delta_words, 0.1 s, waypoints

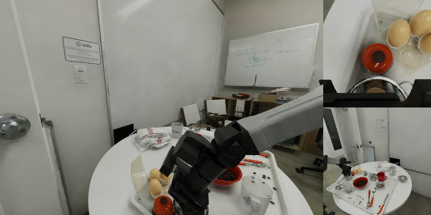R 85 375 271, -45 88 16, 32 -1 95, 41. Camera 426, 0 24 97, 100 -1 0

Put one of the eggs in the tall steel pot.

R left 1 up 6 away 1 tipaway 0 close 7
